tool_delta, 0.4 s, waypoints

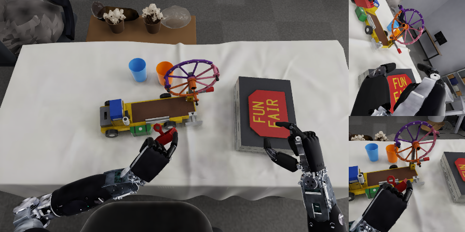R 257 571 214, -60 22 77, 37 -77 52, 43, tips 28 8 145, 17 73 142, 2 26 75, -14 30 76, -32 34 79. L -26 640 222, 36 31 88, 66 -75 0, 73, tips -16 0 142, -7 95 137, 6 33 70, 22 35 69, 39 39 69. Camera 772, 0 91 42, 100 0 0

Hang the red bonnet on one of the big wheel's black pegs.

R500500500500500500507t500501500i500500500m500500500 L460512552499528545454t500500500
